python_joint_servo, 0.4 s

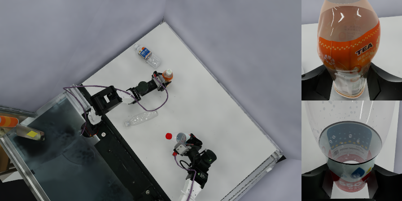R joints 14 93 69 -30 -47 -84, 371 -115 162, 22 81 -54, 84 12 53, 52. L joints -8 115 48 65 0 0, 519 231 103, 99 -14 -4, -14 -99 0, 53. Camera 223 27 1247, 11 14 -98, 77 -63 0
right.servo_j([0.252, 1.615, 1.204, -0.524, -0.828, -1.469])
right.gripper.move(0.052)
left.servo_j([-0.144, 2.014, 0.833, 1.140, 0.001, 0.002])
left.gripper.move(0.053)

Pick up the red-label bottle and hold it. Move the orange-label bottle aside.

right.servo_j([0.253, 1.625, 1.212, -0.535, -0.819, -1.465])
right.gripper.move(0.011)
left.servo_j([-0.147, 2.007, 0.833, 1.164, -0.002, 0.004])
left.gripper.move(0.012)
